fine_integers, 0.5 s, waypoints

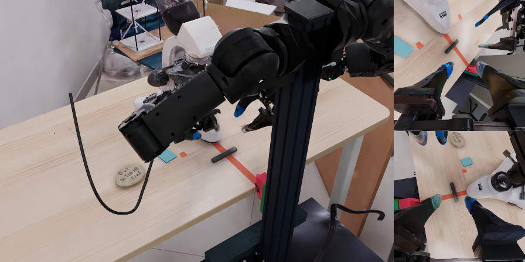R 207 -29 118, 26 65 -72, 96 -25 11, 51. L 200 84 143, 5 -70 -71, -58 -60 55, 49. Camera -564 646 953, 63 -43 -65, -57 -82 0
20699,-2904,11845,-20261,-16420,-9242,5129,19969,8385,14269,22851,-7056,3579,4904

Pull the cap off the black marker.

20775,-3457,6363,-18958,-19051,-5585,4228,19892,8371,14263,22824,-7117,3592,4776
